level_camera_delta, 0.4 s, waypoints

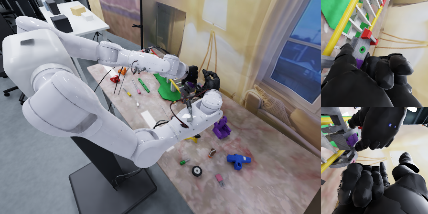R 230 474 650, -37 -47 80, -53 -60 -59, 48, tips -25 -123 182, -22 -182 187, -18 -134 104, -4 -136 98, 14 -135 95. L 158 576 716, -10 97 23, 91 0 41, 38, tips 4 130 197, 6 179 186, 1 131 108, 14 131 99, 30 132 94. Camera 773, 0 75 66, 100 0 0

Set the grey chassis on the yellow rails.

R499500500500500500499t499501500i500500500 L498518502500501501488t499500500i500500500
